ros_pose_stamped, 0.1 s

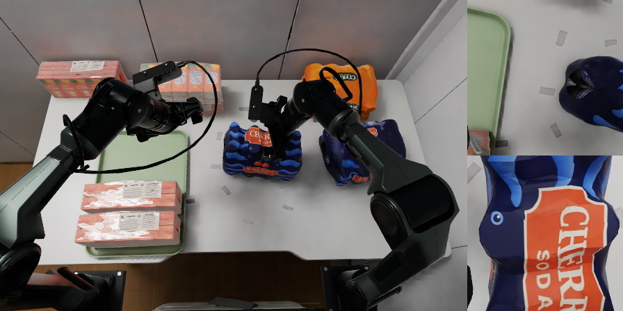R 353 -110 168, 6 28 -96, 99 -14 2, 100. L 346 108 259, 36 -21 -91, 19 -94 29, 100. Camera 2 -2 862, 40 -3 -92, -1 -100 2
right_pose: {position: {x: 0.3527, y: -0.1098, z: 0.1685}, orientation: {x: -0.747, y: -0.649, z: -0.115, w: 0.086}}
right_gripper: {position: 0.0998}
left_pose: {position: {x: 0.3462, y: 0.1080, z: 0.2593}, orientation: {x: 0.970, y: 0.122, z: 0.168, w: 0.129}}
left_gripper: {position: 0.0998}

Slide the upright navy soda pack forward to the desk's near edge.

right_pose: {position: {x: 0.3491, y: -0.1086, z: 0.1575}, orientation: {x: -0.747, y: -0.649, z: -0.111, w: 0.091}}
left_pose: {position: {x: 0.3462, y: 0.1081, z: 0.2592}, orientation: {x: 0.970, y: 0.122, z: 0.168, w: 0.129}}
